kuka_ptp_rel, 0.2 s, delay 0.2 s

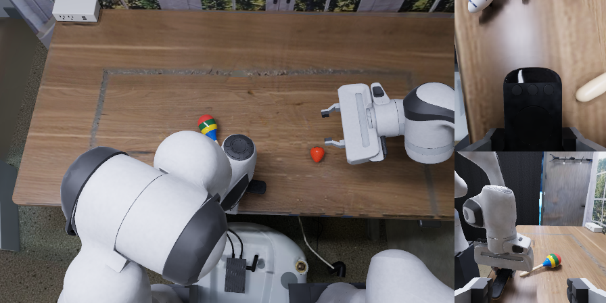R joints -100 51 85 -144 24 129 -73, 435 -196 237, 0 94 -33, 100 0 0, 63. L joints -29 18 -2 -152 2 168 -68, 346 32 38, -2 1 -100, 98 -18 -2, 40. Camera 65 57 1065, 35 0 -94, -1 -100 0

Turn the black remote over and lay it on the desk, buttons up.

R: GRIP(63.6)
L: PTP_REL {A1 -0.58, A2 1.10, A3 0.55, A4 0.26, A5 0.28, A6 1.00, A7 -0.54}
L: GRIP(33.1)
